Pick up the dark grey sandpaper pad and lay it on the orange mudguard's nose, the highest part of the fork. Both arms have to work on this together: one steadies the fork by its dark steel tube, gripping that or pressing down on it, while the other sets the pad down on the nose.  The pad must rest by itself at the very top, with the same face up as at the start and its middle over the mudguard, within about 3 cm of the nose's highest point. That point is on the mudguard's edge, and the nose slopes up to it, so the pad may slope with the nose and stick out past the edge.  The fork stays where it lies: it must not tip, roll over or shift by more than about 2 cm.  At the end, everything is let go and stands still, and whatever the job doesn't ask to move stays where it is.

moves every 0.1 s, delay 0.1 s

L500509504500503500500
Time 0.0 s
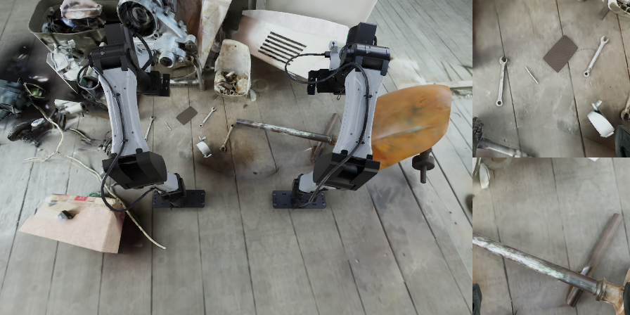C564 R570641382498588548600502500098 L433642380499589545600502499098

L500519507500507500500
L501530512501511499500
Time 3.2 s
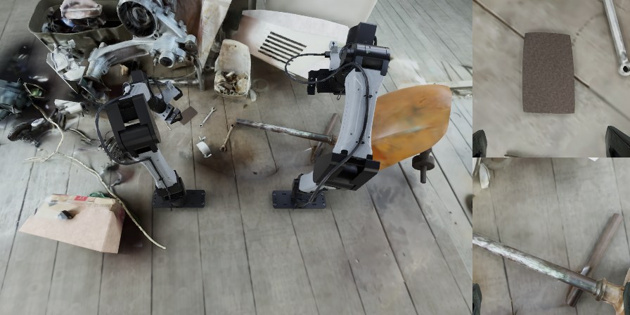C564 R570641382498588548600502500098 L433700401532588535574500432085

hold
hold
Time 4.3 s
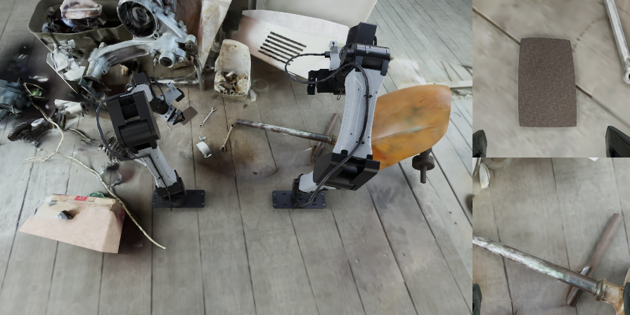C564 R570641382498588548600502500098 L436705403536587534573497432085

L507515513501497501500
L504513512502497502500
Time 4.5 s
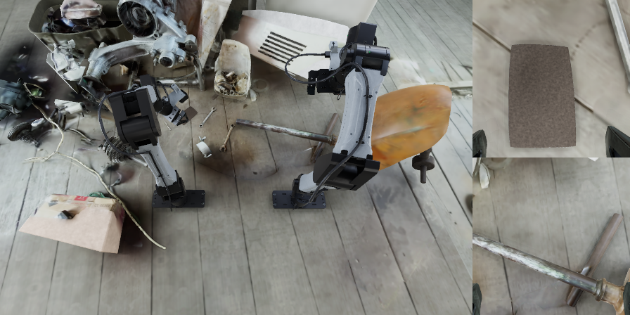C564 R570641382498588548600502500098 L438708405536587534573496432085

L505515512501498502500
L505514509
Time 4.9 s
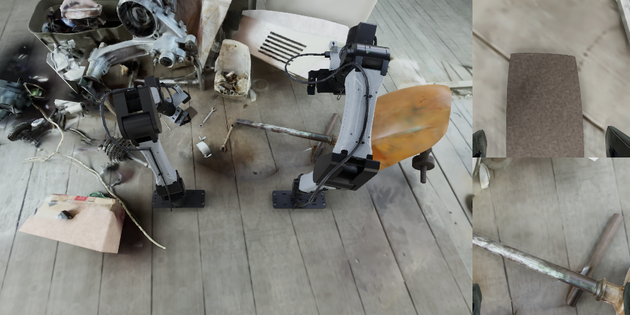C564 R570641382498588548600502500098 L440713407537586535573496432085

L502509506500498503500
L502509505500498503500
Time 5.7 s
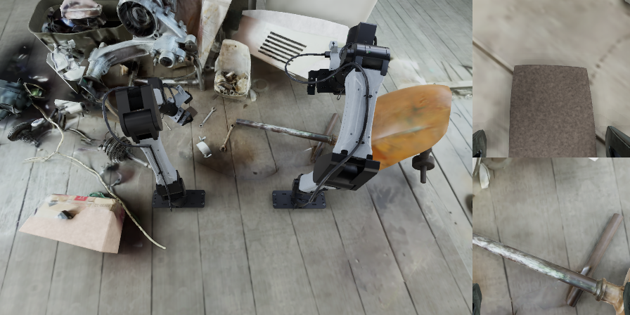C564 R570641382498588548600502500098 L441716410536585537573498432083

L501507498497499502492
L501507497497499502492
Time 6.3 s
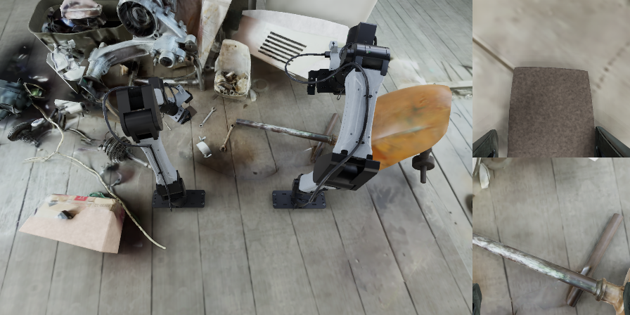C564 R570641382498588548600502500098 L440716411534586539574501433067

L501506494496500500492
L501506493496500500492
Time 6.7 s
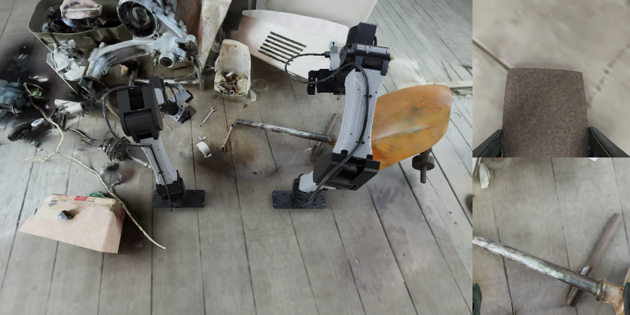C564 R570641382498588548600502500098 L441716411534586538574501433059

L500505494497500500495
L500505494497500500506
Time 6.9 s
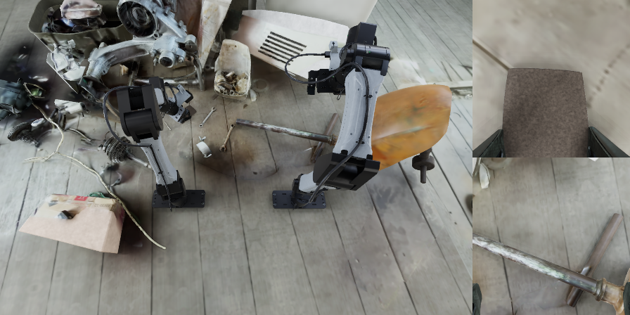C564 R570641382498588548600502500098 L441716411534586538574501433058

L500505495
L501497494
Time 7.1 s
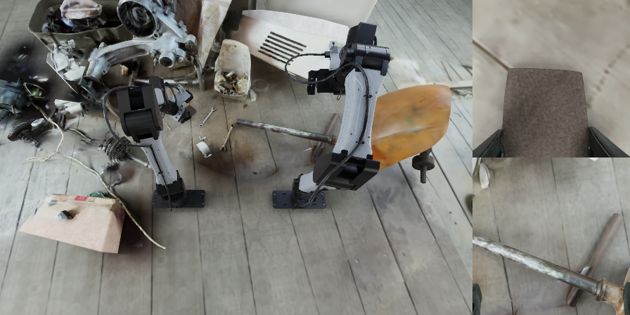C564 R570641382498588548600502500098 L441716411534586538574501433058

L502490494
L504476493
L505463492498499500500
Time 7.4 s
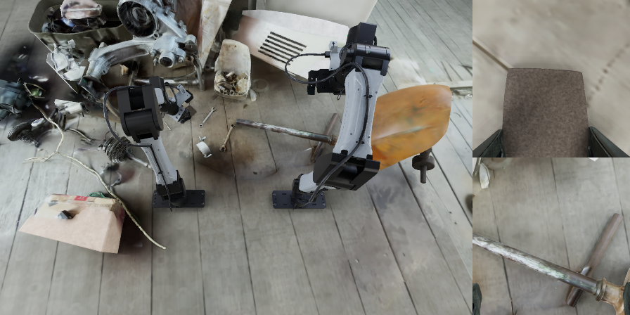C564 R570641382498588548600502500098 L441716411534587537574500433058

L508451492500498500500
L509440497504496500500
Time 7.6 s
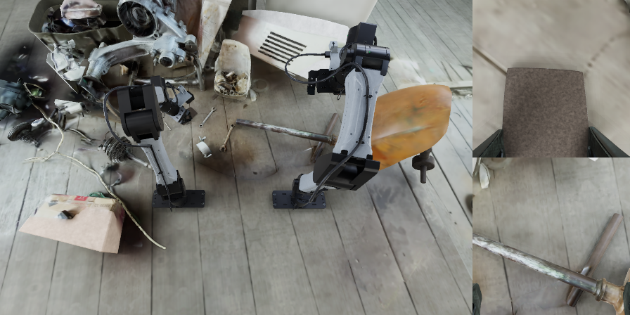C564 R570641382498588548600502500098 L443715407534589530574494433058

L514436502510494501500
L519437504513492501500
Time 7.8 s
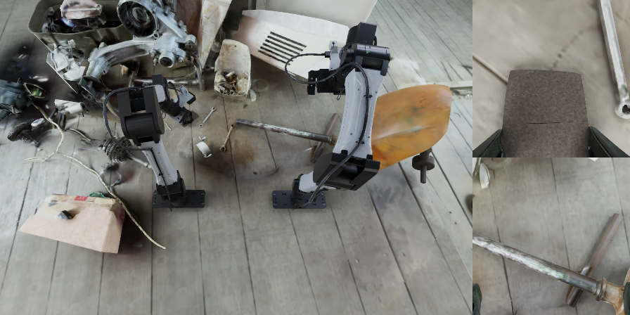C564 R570641382498588548600502500098 L445711403534590526575491435058

L525447500513491501500
L529459494510489500500
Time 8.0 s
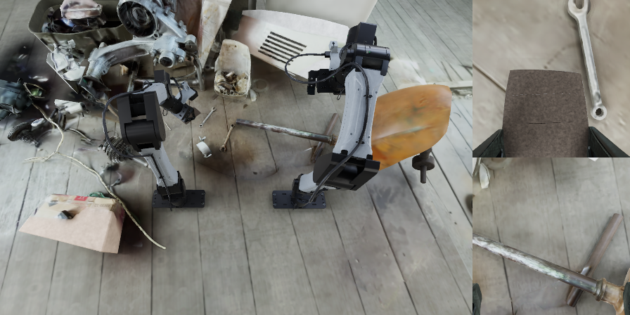C564 R570641382498588548600502500098 L449704402532590529577493436058

L529469492509488500500
L529471494510487500500
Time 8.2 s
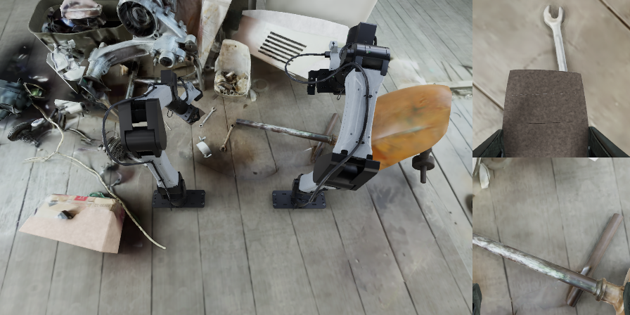C564 R570641382498588548600502500098 L455702398530591529579493439058

L529471497512486499500
L529470501515485499500
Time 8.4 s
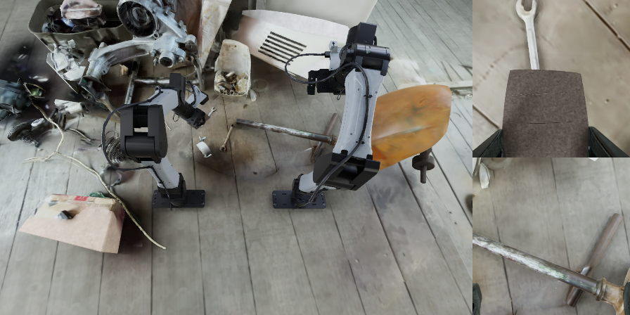C564 R570641382498588548600502500098 L461702393528592527581493442058

L530470503516485498500
L531470504516484498500
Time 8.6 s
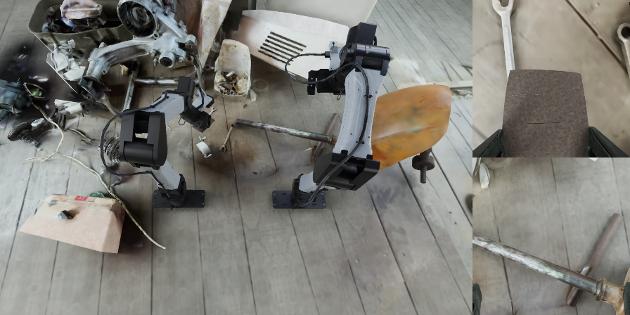C564 R570641382498588548600502500098 L466702389525593528584494446058

L532470505516484497500
L532470505516484496500
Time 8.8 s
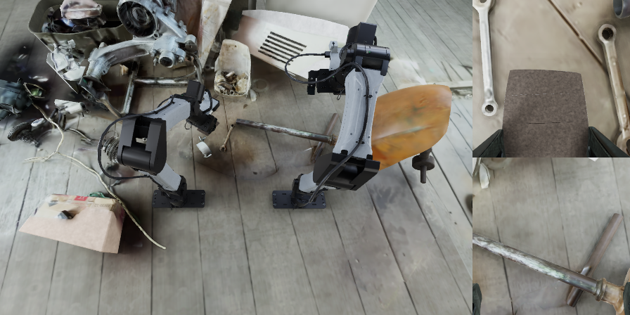C564 R570641382498588548600502500098 L472702385521593529586496449058

L533470505515483496500
L534470504515483495500
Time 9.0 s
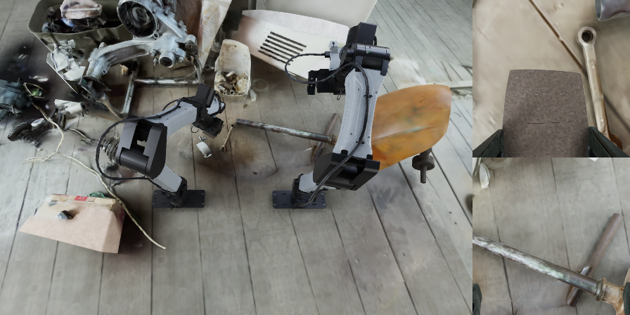C564 R570641382498588548600502500098 L477702382518593531588498453058

L535470503515483494500
L535470502514482493500
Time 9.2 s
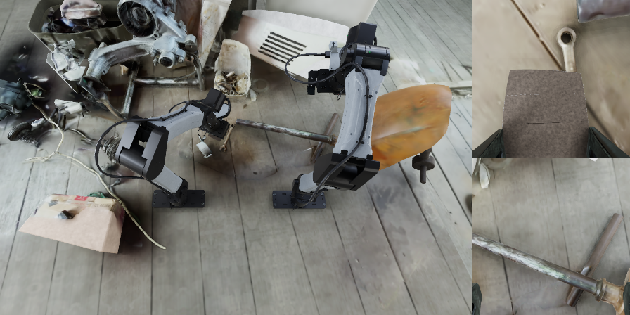C564 R570641382498588548600502500098 L483702379515593533590500457058

L535472501514482493500
L536473501513482493500
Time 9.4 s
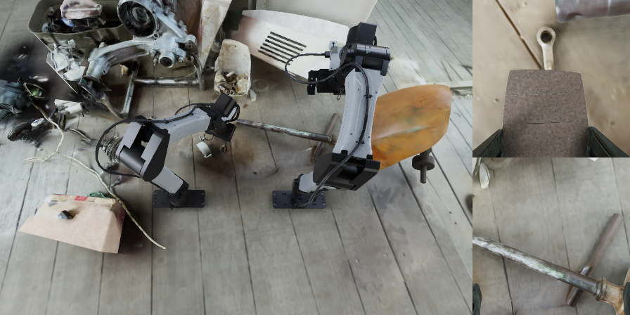C564 R570641382498588548600502500098 L488702376512593535592502462058

L537477502512483492500
L538481503512483492500
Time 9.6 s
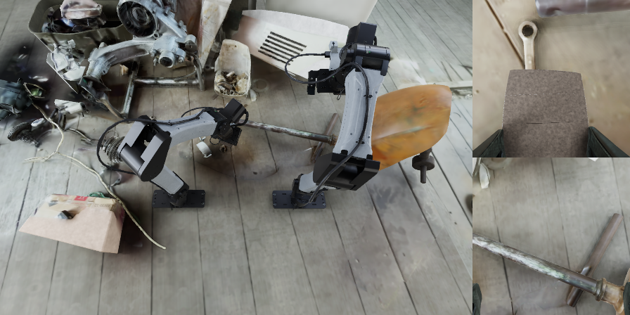C564 R570641382498588548600502500098 L494702372509592537594504466058

L536489504511483492500
L535496504511484491500
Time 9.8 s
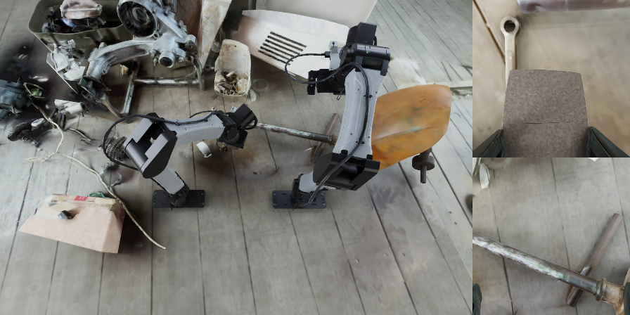C564 R570641382498588548600502500098 L498703369506592539596506471058

L528502509510487490500
L523503514511489489500
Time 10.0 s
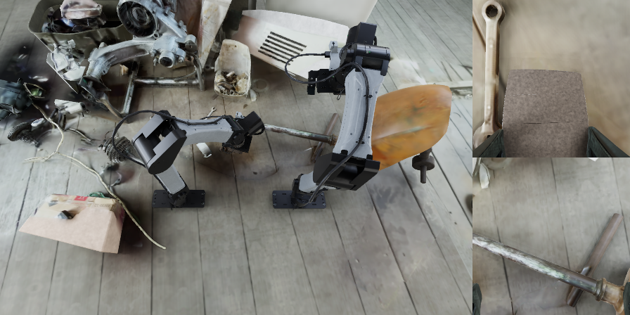C564 R570641382498588548600502500098 L502707366502592539597508476058

L520500517511492488500
L518500516510494489500
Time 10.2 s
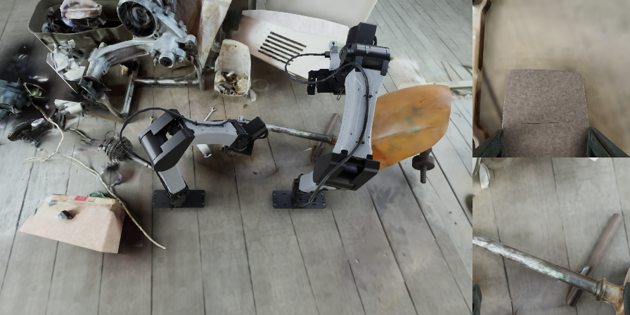C564 R570641382498588548600502500098 L503711366501592540598508480058

L518497516510495489500
L518495516509497490500
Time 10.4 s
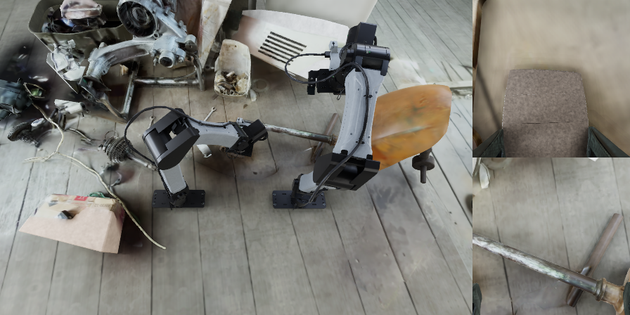C564 R570641382498588548600502500098 L503714366500591541598508483058

L517491516509497490500
L516490516509498490500
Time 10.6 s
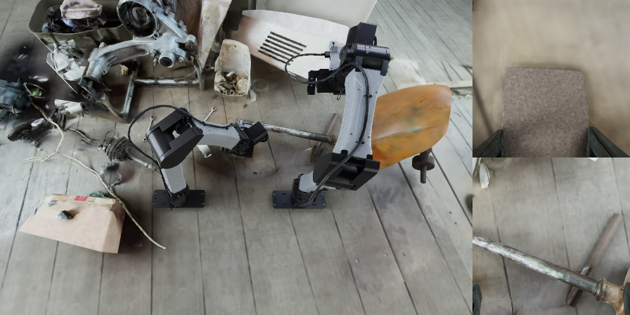C564 R570641382498588548600502500098 L504716366500591541598508483058

L517493516509498490500
L517496516508498490500
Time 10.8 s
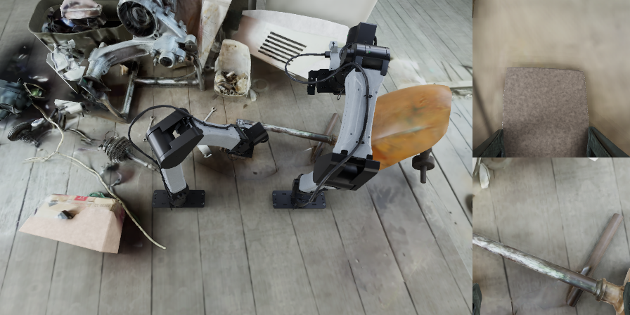C564 R570641382498588548600502500098 L504716366499591542598508484058

L517496516507498490500
L518498515506499489500
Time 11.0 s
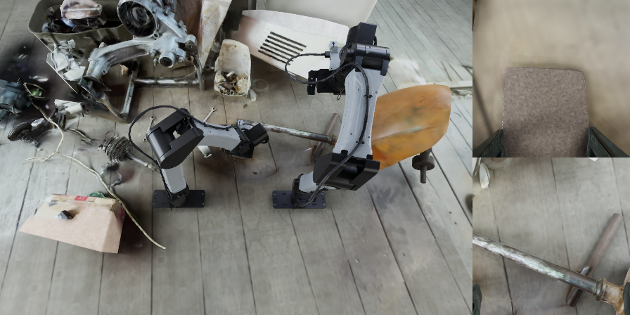C564 R570641382498588548600502500098 L504716366499590544598509484058

L519500514506499489500
L519500514506499489500
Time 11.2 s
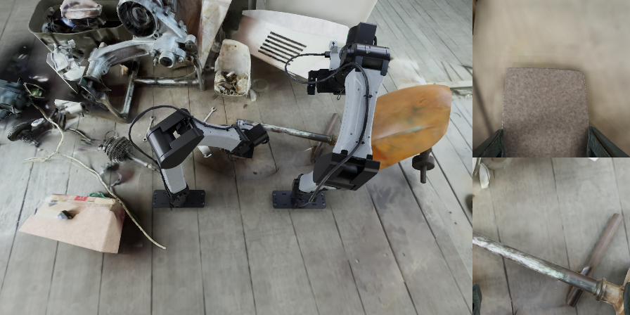C564 R570641382498588548600502500098 L504716366499590544598509484058

L519500514505499489500
L519501514505499489500
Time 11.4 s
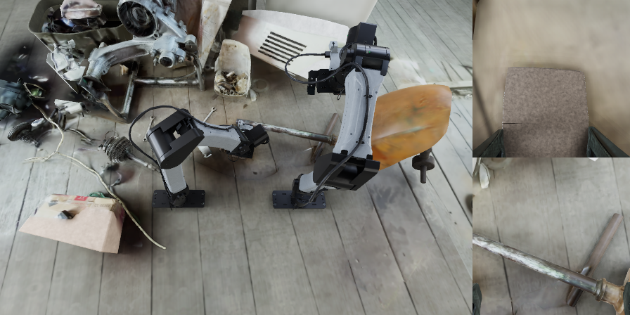C564 R570641382498588548600502500098 L504715366499589545598510484058

L518500513504499489500
L518500513504499490500
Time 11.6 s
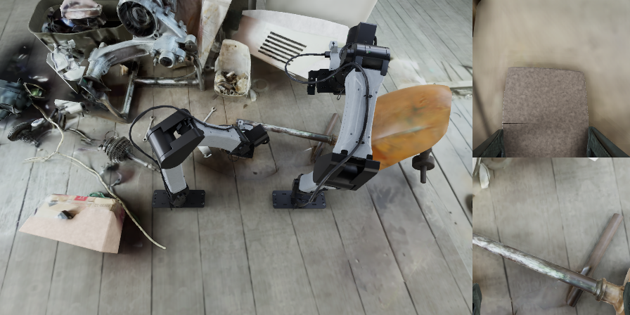C564 R570641382498588548600502500098 L504716366499589546598509484058

L517501511503499490500
L516500511503500490500
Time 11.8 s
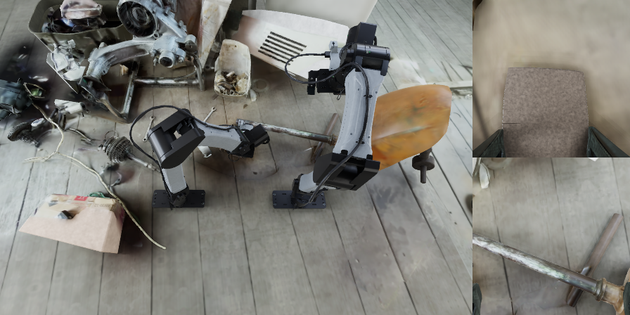C564 R570641382498588548600502500098 L505716367499589546599508485058

L515500510502500491500
L513500508502500492500
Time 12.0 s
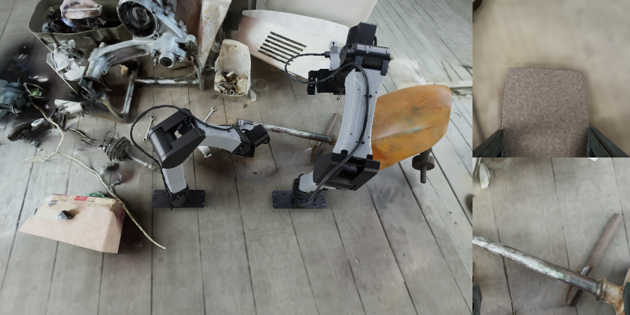C564 R570641382498588548600502500098 L505716367500588547599508485058

L512500508501500492500
L511500507501500493500
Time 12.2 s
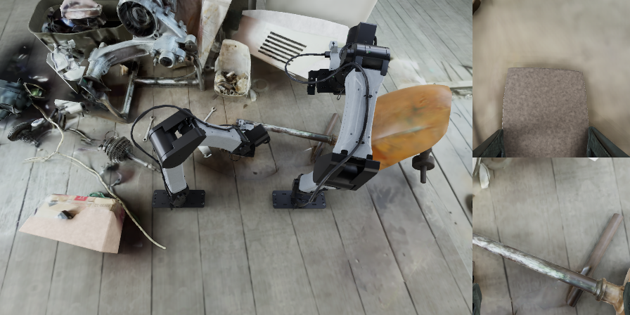C564 R570641382498588548600502500098 L506716368501588548599507486058

L511500506500501493500
L510500506500501493500
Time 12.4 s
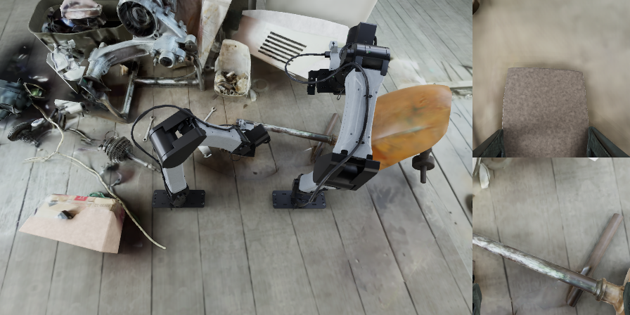C564 R570641382498588548600502500098 L506716368501587548599506486058

L508500505500501494500
L508500504500501494500
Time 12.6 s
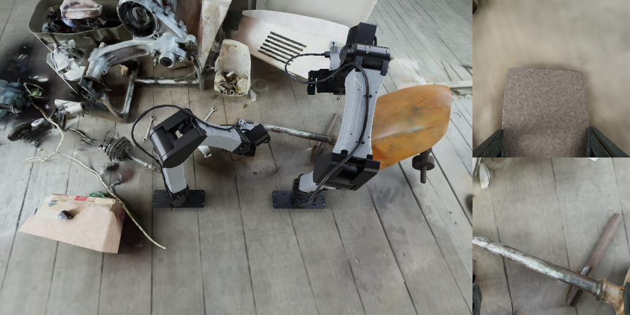C564 R570641382498588548600502500098 L507716368502587549599505486058

L507499504500501495500
L506499503500501496500
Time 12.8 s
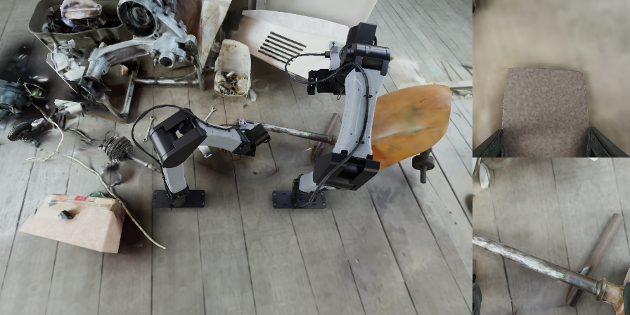C564 R570641382498588548600502500098 L507716369503587549599505486058

L506499503500501496500
L505499503500501496500
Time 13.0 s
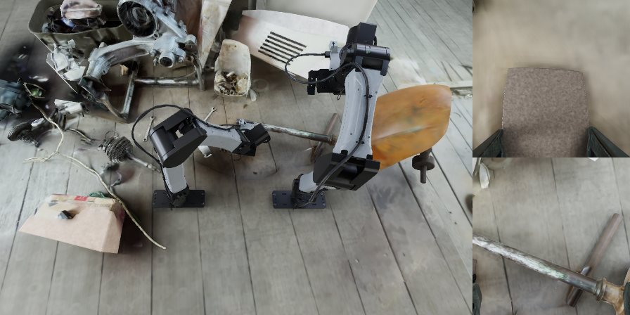C564 R570641382498588548600502500098 L507716369503587549599504486058

L505499502500501496500
L504499502500501497500
